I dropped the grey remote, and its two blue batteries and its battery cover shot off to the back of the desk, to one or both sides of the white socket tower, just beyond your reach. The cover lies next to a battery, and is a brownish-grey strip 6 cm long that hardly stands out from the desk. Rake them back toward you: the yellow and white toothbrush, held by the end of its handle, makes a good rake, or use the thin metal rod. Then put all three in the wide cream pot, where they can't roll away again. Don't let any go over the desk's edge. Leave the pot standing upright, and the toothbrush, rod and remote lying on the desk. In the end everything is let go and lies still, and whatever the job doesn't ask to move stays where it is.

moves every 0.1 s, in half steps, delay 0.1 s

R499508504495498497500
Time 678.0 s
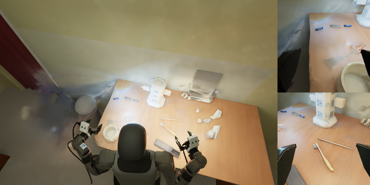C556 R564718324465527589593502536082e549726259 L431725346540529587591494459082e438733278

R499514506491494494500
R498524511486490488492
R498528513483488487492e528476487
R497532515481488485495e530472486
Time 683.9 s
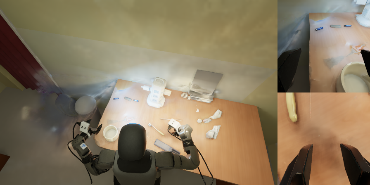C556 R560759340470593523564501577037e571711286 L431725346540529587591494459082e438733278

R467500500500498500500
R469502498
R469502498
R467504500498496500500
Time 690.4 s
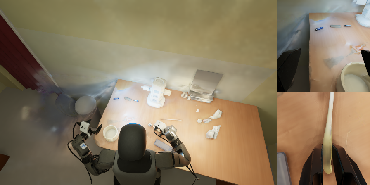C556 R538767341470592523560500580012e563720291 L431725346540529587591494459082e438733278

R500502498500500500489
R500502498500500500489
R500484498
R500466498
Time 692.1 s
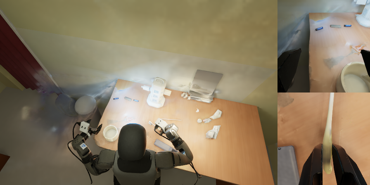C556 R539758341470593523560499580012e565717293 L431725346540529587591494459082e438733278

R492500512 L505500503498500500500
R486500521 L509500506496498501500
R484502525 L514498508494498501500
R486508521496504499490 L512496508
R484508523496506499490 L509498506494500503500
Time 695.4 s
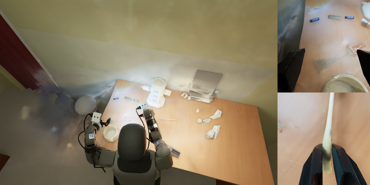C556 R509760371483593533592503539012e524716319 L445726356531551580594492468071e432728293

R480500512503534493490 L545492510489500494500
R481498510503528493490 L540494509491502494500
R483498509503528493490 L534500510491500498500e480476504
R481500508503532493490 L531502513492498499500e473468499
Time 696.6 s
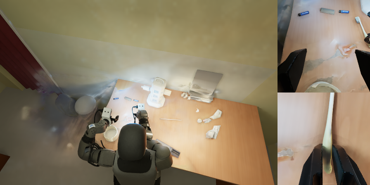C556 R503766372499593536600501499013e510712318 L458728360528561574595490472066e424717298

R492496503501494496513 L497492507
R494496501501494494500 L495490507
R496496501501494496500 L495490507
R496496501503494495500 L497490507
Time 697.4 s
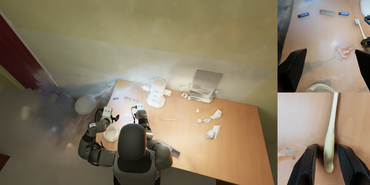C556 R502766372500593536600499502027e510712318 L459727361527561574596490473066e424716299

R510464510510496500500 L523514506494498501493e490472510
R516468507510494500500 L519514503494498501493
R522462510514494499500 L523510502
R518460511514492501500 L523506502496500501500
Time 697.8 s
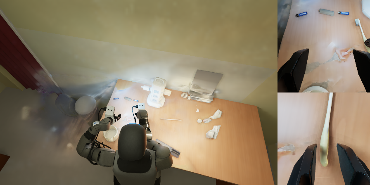C556 R504762372498592538600501504027e510713317 L462729363525563573596490475060e423712302

R523460512514492499500 L519504505e501490514
R516468511512494500500e499504496 L514504501
R516472509512492500500e503506495 L516506501496498501500
R526476507512494500500 L521508504496498501500
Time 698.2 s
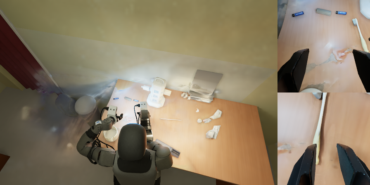C556 R507757373495590543600502508027e512716316 L465730364525564573596491475059e423711304

R532474508514492499500 L525508505496498503500
R526470507514490501500 L521510506494496503500
R522470508514490501500 L521512504494496503500
R520470507514490501500 L521510504494498503500
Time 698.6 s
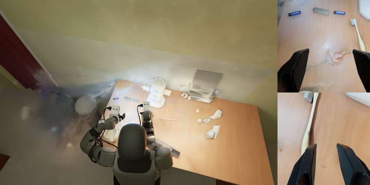C556 R513755374493587548599502512027e516719315 L469731365524565572597491477059e427714308

R511476506513492504500 L517508503
R513476504513492504507 L517508503497498505491
R515474503511492504507 L521510504499498504491
R521472502513492504500 L527512505498498502495
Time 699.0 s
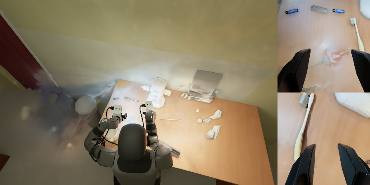C556 R517752374490584553599501516032e521721314 L472733365522567571597491479053e431717311

R519474503511492504500e522508496 L525514505
R518474501511492504500e521508494 L524512508501496504500
R529474503513494502500 L524512508503496506500
R533472504514494501500 L526510509503496506500
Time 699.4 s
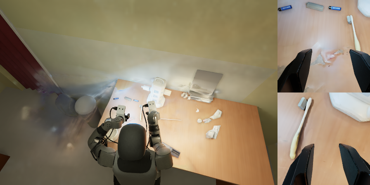C556 R520748374485581557598503521034e526723314 L477735366520568570598492480051e435719313

R519480505511496502500 L516506507
R515478503509496502500 L516506507503498504494
R518478501509494502500 L520510507504498501494
R526476497509494502500 L526510507
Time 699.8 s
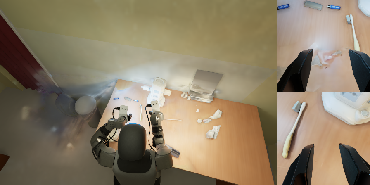C556 R525745374484578560597501524034e531723313 L480737367518569570598493482047e438721315

R524476498509494504500e519504494 L525510505505498503500
R522476498509494504500e517504493 L525512505505498503500
R535474500511498502500 L525510505507498503500
R538472499513498502500 L524510508507498503500
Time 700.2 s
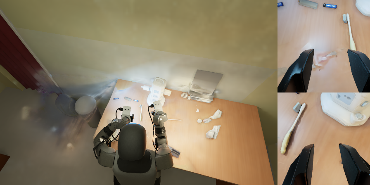C556 R528743373480576562596502529034e535724312 L484740367517568571598494483045e442723315

R533474500511500502500 L523508506505498503500
R528476499509498502505 L523510504505498503495
R528476499509498502505 L527510503507498503495
R532476496509498502500 L527512505509498502500
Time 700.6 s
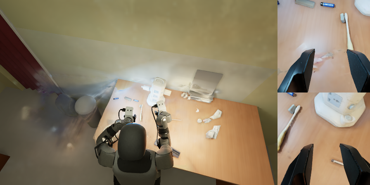C556 R534740373479573564595501530037e540724311 L488743368515568572599495485042e446725315

R530474497509498504500 L527514503509498502500
R532472496509498504500e515498495 L527514503509498502500
R531472494507498505500e515498495 L529514503507498503500
R542474494508502501500 L529514503507498503500
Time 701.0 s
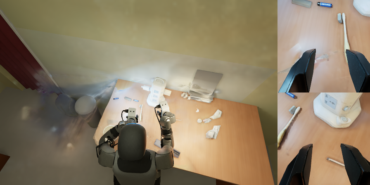C556 R537736371475571566594502534038e544723310 L492746368512566574599497487041e449727315

R536480495506502499500 L525510502507500503500
R528482499506502501500 L525510502509500502495
R524482500506502501500 L526514499509500502495
R522484498506502501500 L528516499508500501500
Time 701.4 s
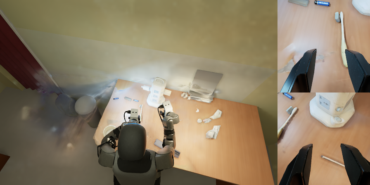C556 R541734371474570567594501535038e546723309 L495749369509564576599499489038e453728315

R520486496 L526514499510500500500e528516485
R516486499 L526510499508500501500e526514485
R516486499 L524506500509500502500
R516488499 L519504503509500502500
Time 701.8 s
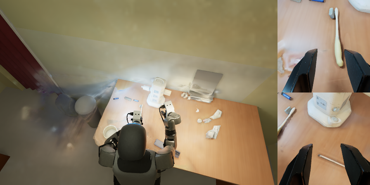C556 R543733370474569567594501535038e548722309 L498753368508562578600499490036e457730312

R516488499 L520504500508502501500
R516488499 L522504498508502501500
R516488499 L522504498506502501500
R514490499 L520500496506502501500
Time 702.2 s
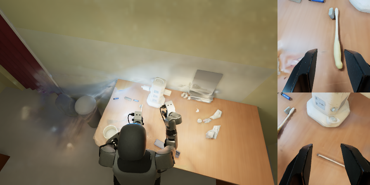C556 R544732370474569568594501535038e549722309 L500754369506561579600501492036e458731312

R512492500 L516502497506504499500
R510492500e513496494 L516502497504504499500
R510492500e513496494 L513502496
R508492499 L511502496
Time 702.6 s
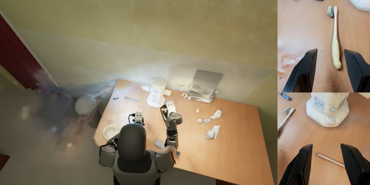C556 R545732370474569568594501535038e550722309 L500756369506560580600501492036e459731311

R502496500 L514502497506504499500
R506496501 L514504497504504499500
R506498501 L514504497504504499500
L515504495504504499500
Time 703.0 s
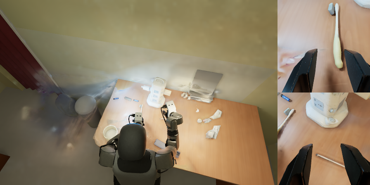C556 R546731370474568569594501534038e551721308 L500758369505560580600501493036e459732311

L515504495504504499500
L515502495504506499500
L516500497504506499500
L516498497504506499500
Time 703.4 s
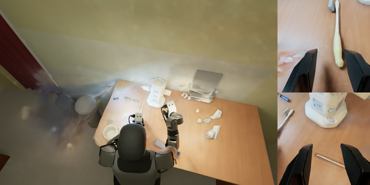C556 R546731370474568569594501534038e551721308 L500760369505560580600501493036e460732310

L511496496
L513492496504504499500
L513492496504504499500
L516490497504504499500
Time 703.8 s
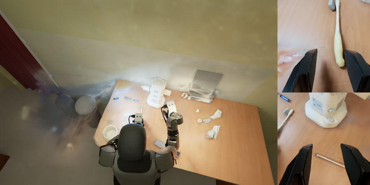C556 R546731370474568569594501534038e551721308 L500761369505560580600501492036e460732310

L518490497504504497500
L514492497
L508494499
L504496499
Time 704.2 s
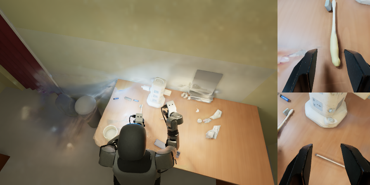C556 R546731370475568569594501534038e551721308 L502760368507559580600501491036e460732310

hold
hold
hold
L502506500500500500491
L504512501500500500491
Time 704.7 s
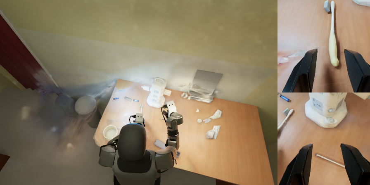C556 R546731370475568569594501534038e551721308 L502759368507559581600500491034e460732310

L504516501
L504520499
L504520499
L502520500
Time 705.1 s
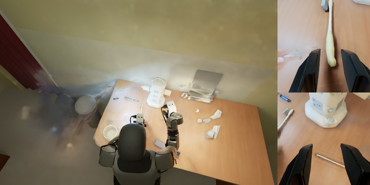C556 R546731370475568569594501534038e551721308 L503761369508558581600500491028e461732310

L498520500
L498520500
L498522500
L498522498
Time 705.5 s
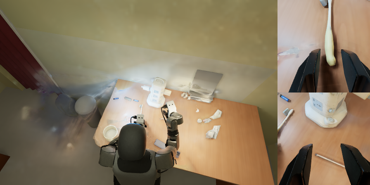C556 R546731370475568569594501534038e551721308 L504764369507559581600500491028e462732309

L498522498
L498520498
L498524498
L500500500500500500500
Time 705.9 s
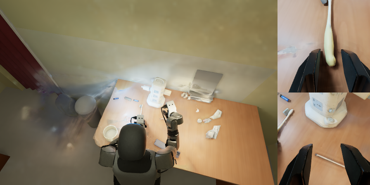C556 R546731370475568569594501534038e551721308 L504765369508557582600499491028e463733309

L500500500500500500500
hold
hold
hold
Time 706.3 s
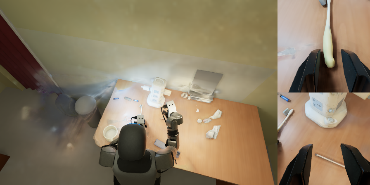C556 R546731370475568569594501534038e551721308 L504765370508556582600499491028e463733309

hold
L500504498498500500472
L500502498498500500472
L500502498498500500486
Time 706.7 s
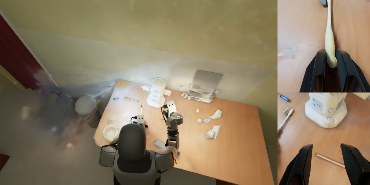C556 R546731370475568569594501534038e551721308 L504765370508556582600499491012e463733309

L500502500500500500489
L500502500500500500489
L500500500500500500489
L500484500
L500466500
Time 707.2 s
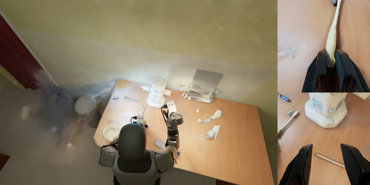C556 R546731370475568569594501534038e551721308 L504765369508557582600499491011e463733309

L500450502
L501442504
L501460504
L500480502
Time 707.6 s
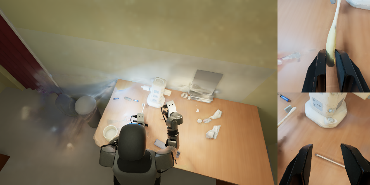C556 R546731370475568569594501534038e551721308 L504759369508557582600499491011e462732310

L499492504
L499492504
L499494504
L499494504
L499494504
L500494502
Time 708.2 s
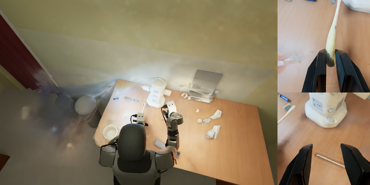C556 R546731370475568569594501534038e551721308 L504757369508557582600499491011e462732311

L500496502
hold
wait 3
L491500506499496496490
L484498511499490492490
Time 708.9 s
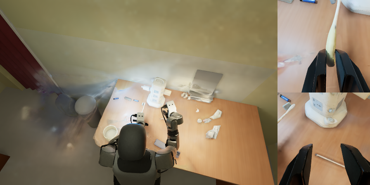C556 R546731370475568569594501534038e551721308 L504757370508557582600499491011e462732311

L466496525499480482490
L451496533498472476490
L439496542497466472490
L437496544497464470490
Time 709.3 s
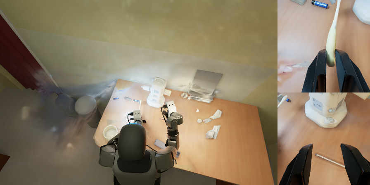C556 R546731370475568569594501534038e551721308 L498755374504556583599489503011e460731311

L435498544496464468490
L433498545496464468490
L431496545496464468490
L433494545499464470490
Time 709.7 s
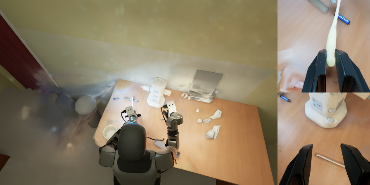C556 R546731370475568569594501534038e551721308 L487754382497558581593471524011e459731312

L433492545499462470490
L433494547499462470490
L433494547496464468490
L439496542497466470490
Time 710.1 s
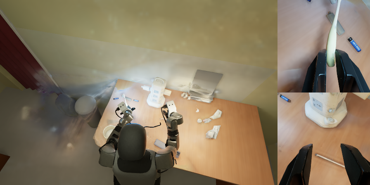C556 R546731370475568569594501534038e551721308 L476753390489560579578456544011e459729315

L458500526498476480490e511488514
L463508521497482486490e508492511
L465510521499488492490
L463510521499490494490
